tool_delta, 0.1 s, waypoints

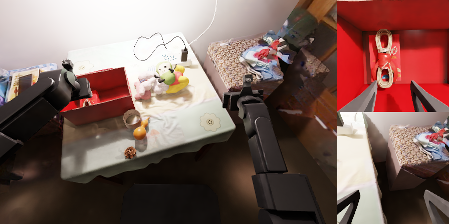R 300 512 388, 10 53 84, 99 -16 -2, 99. L -337 491 360, -9 93 35, 97 -1 26, 50. Base. Camera 621, 1 86 50, 100 -1 0

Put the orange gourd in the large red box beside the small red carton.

R499500500500500500500 L465557452493499516501 B500500500
